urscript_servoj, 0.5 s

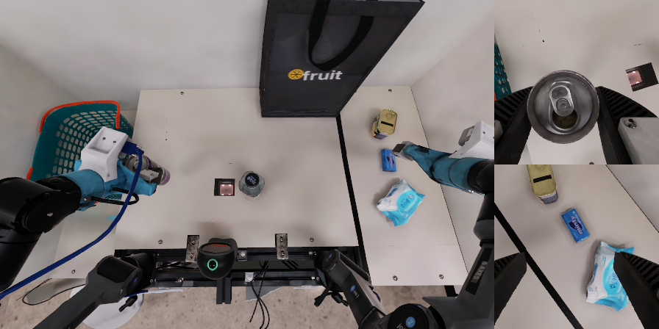R joints -41 73 -64 4 57 -6, 258 -485 331, 40 -27 -88, -57 -82 0, 93. L joints -23 61 -59 5 64 -1, 252 216 345, 47 -11 -88, -34 -94 -6, 56. Camera 112 -43 812, 30 0 -95, -1 -100 0
servoj([-0.7172, 1.2824, -1.1251, 0.0632, 0.9913, -0.0969]) # right
rq_move(1) # right
servoj([-0.3970, 1.0729, -1.0328, 0.0874, 1.1215, -0.0238]) # left
rq_move(101) # left

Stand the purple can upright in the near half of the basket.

rq_move(0) # right
servoj([-0.1213, 1.0411, -1.0959, 0.1306, 1.1471, 0.0654]) # left
rq_move(213) # left
